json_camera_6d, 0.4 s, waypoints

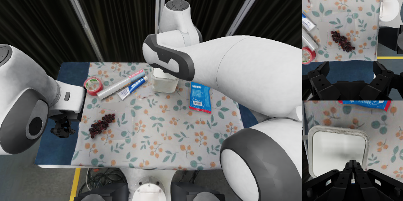R 70 -150 775, -2 40 92, 0 92 -40, 1. L -258 60 549, -2 38 92, -3 92 -39, 85. Camera 843, 0 -40 -92
{"right": {"position": [0.070, -0.150, 0.775], "rotation": [1.000, 0.011, 0.018, -0.002, 0.915, -0.403], "gripper": 0.001}, "left": {"position": [-0.258, 0.060, 0.549], "rotation": [0.999, 0.036, 0.010, -0.029, 0.922, -0.386], "gripper": 0.085}}

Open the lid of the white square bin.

{"right": {"position": [0.069, -0.152, 0.783], "rotation": [1.000, 0.006, -0.003, -0.006, 0.917, -0.399], "gripper": 0.000}, "left": {"position": [-0.258, 0.060, 0.549], "rotation": [0.999, 0.036, 0.010, -0.029, 0.922, -0.386], "gripper": 0.085}}
